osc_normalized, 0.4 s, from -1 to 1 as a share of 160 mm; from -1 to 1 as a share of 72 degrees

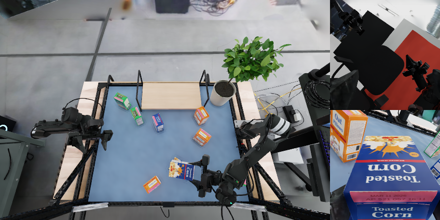R -222 -106 116, 25 90 -36, 93 -13 34, 69. L -141 316 266, -83 -51 23, -26 72 65, 80. Camera -252 15 920, 41 0 -91, 0 -100 0

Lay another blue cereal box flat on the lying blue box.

[-0.002, 0.007, -0.115, 0.096, 0.126, -0.162, -0.63, 0.000, 0.000, 0.000, 0.000, 0.000, 0.000, -1.00]
